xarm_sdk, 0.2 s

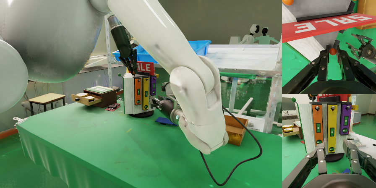R 359 -139 142, 66 75 -1, 75 -66 1, 37. L 393 -2 250, 4 -41 -91, -9 -91 40, 16. Camera -435 -534 422, 82 49 -28, 51 -86 0
right.set_servo_cartesian([359.3, -138.8, 142.4, 129.7, -89.5, 99.1])
right.set_gripper_position(332)
left.set_servo_cartesian([393.4, -1.8, 250.4, 156.3, -4.2, -4.1])
left.set_gripper_position(144)

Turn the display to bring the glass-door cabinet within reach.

right.set_servo_cartesian([359.5, -138.8, 142.7, 137.8, -89.5, 91.0])
right.set_gripper_position(336)
left.set_servo_cartesian([395.7, -14.4, 252.3, 155.2, -4.3, -2.9])
left.set_gripper_position(137)
